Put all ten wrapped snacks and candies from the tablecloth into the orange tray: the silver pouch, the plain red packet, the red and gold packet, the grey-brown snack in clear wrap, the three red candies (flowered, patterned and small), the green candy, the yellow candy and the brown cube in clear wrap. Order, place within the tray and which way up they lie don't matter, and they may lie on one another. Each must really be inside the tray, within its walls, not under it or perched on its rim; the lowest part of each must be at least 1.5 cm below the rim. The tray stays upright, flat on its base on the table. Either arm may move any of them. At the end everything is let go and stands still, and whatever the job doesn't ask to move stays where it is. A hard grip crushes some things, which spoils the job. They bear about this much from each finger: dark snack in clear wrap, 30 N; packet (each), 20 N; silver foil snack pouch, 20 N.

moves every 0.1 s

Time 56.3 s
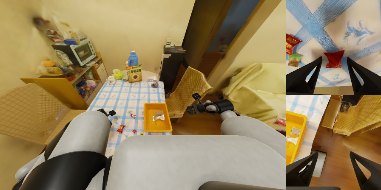C547 R600640342486587548596500527089e606596239 L426675318500600498581499441069e427590243

L501499502
L501499502
L501499502
L501499502
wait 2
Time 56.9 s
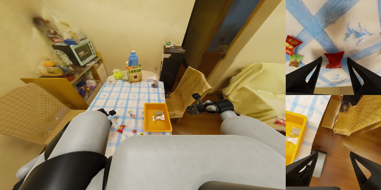C547 R600640342486587548596500527089e606596239 L426675318500600499581499441069e427590243

L500500500500500500495
L500499500500500500495
L500499500500500500495
L500499500500500500495
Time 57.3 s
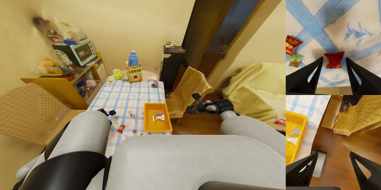C547 R600640342486587548596500527089e606596239 L426675318500600499581499441062e427590243

L500499500500500500495
L500499500500500500495
L500499500500500500495
L500499500500500500495
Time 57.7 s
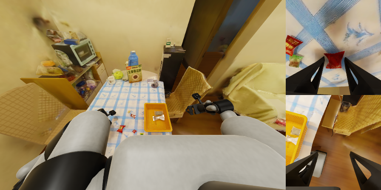C547 R600640342486587548596500527089e606596239 L426675318500600499581499441055e427590243

L500499499500500500495
L500499499500500500495
L499500499500500500495
L500499500500500500495
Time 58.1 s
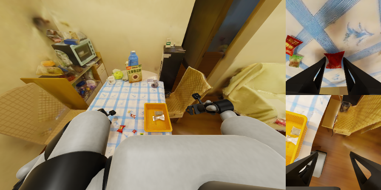C547 R600640342486587548596500527089e606596239 L426675318500600499581499441046e427590243

L500500500500500500495
L500499500500500500495
hold
hold
